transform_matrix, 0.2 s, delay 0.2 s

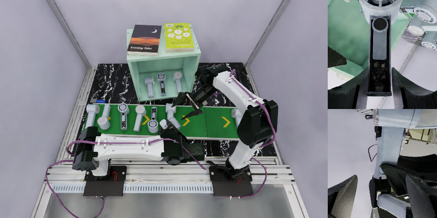R 226 -49 245, -35 70 -62, -80 -57 -18, 68. L 171 8 230, 76 0 -65, -44 74 -51, 30. Camera -117 8 853, 51 1 -86, 1 -100 -1
right matrix: 0.478 -0.805 -0.351 0.226 -0.439 -0.565 0.699 -0.049 -0.761 -0.180 -0.623 0.245; gripper: 0.068
left matrix: -0.482 -0.436 0.760 0.171 -0.668 0.745 0.004 0.008 -0.567 -0.505 -0.650 0.230; gripper: 0.030

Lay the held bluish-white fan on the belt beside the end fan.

right matrix: 0.454 -0.808 -0.377 0.219 -0.420 -0.566 0.709 -0.046 -0.786 -0.163 -0.596 0.251; gripper: 0.069
left matrix: -0.456 -0.406 0.792 0.175 -0.667 0.745 -0.002 0.012 -0.589 -0.530 -0.611 0.252; gripper: 0.000
